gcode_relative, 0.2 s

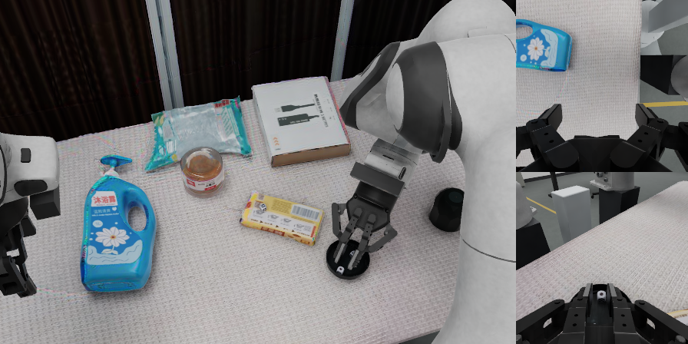R 365 -240 38, -60 59 -53, 71 71 -2, 19. L 324 247 296, -3 -1 -100, -100 -1 3, 85. Camera -111 45 949, 61 -15 -78, -24 -97 0

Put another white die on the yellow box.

T1 G91 G1 X-1.1 Y0.9 Z-2.7 A0.0 B0.0 C0.0 S18.7
